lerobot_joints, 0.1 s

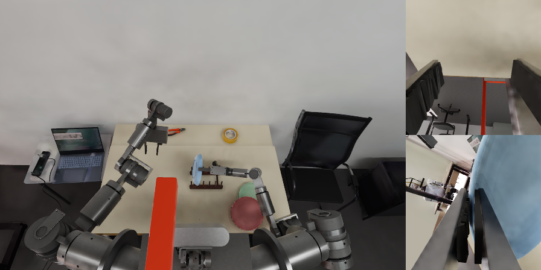R joints 116 -82 -94 -84 63 68 6, 456 -29 248, 23 93 -29, 36 -35 -87, 4. L joints 10 100 -68 -29 -25 135 -39, 536 248 306, -38 12 -92, -6 -99 -11, 56. Camera -131 -3 1478, 56 -3 -83, -1 -100 2
{"right_j1.pos": 115.7, "right_j2.pos": -81.9, "right_j3.pos": -94.1, "right_j4.pos": -83.8, "right_j5.pos": 63.3, "right_j6.pos": 68.4, "right_j7.pos": 6.3, "right_grip.pos": 4, "left_j1.pos": 9.5, "left_j2.pos": 100.1, "left_j3.pos": -68.2, "left_j4.pos": -29.3, "left_j5.pos": -24.7, "left_j6.pos": 134.6, "left_j7.pos": -39.2, "left_grip.pos": 58}

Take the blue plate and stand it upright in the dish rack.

{"right_j1.pos": 115.1, "right_j2.pos": -81.8, "right_j3.pos": -94.3, "right_j4.pos": -82.6, "right_j5.pos": 63.6, "right_j6.pos": 67.6, "right_j7.pos": 4.7, "right_grip.pos": 0, "left_j1.pos": 9.5, "left_j2.pos": 100.1, "left_j3.pos": -68.2, "left_j4.pos": -29.3, "left_j5.pos": -24.7, "left_j6.pos": 134.6, "left_j7.pos": -39.2, "left_grip.pos": 57}
